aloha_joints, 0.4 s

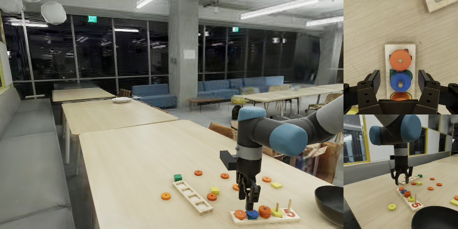R joints -201 -80 122 -131 -90 -71, 481 -44 70, 0 1 -100, 76 -65 -1, 52. Camera 188 569 509, 70 -68 -23, -70 -71 -1
[-3.515, -1.402, 2.126, -2.290, -1.569, -1.231, 0.61]

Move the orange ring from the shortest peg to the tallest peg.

[-3.488, -1.378, 2.108, -2.299, -1.569, -1.205, 0.61]
